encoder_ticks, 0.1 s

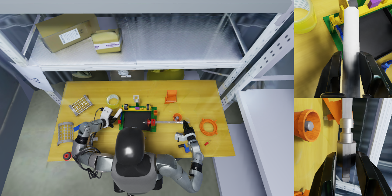R joints 19 -41 -28 -12 -44 -29 10, 256 -295 134, 94 18 -29, 27 9 96, 22. L joints -33 63 8 -22 -98 78 18, 284 147 137, 54 -46 -70, -49 -85 18, 21. Camera -82 -38 1116, 46 -2 -89, 0 -100 2
2259,1577,1728,1913,1548,1723,2160,22,1677,2760,2143,1796,934,2935,2251,21

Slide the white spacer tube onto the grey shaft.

2259,1577,1728,1913,1548,1723,2160,0,1620,2814,2053,1811,1095,2909,1981,0
